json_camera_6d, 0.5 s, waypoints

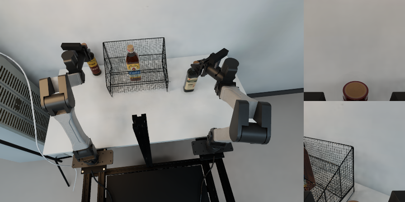R 223 -190 860, -61 -65 46, 79 -53 31, 32. L -384 -297 972, 4 -87 49, 100 2 -5, 26. Camera 893, -2 -49 -87
{"right": {"position": [0.223, -0.190, 0.860], "rotation": [-0.040, -0.550, -0.834, 0.791, -0.527, 0.310], "gripper": 0.032}, "left": {"position": [-0.384, -0.297, 0.972], "rotation": [-0.033, -0.491, -0.870, 0.999, 0.017, -0.047], "gripper": 0.026}}

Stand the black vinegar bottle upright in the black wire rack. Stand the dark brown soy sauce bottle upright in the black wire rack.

{"right": {"position": [0.222, -0.230, 0.787], "rotation": [-0.045, -0.537, -0.842, 0.792, -0.533, 0.298], "gripper": 0.000}, "left": {"position": [-0.383, -0.308, 0.933], "rotation": [-0.054, -0.572, -0.818, 0.998, 0.002, -0.067], "gripper": 0.000}}
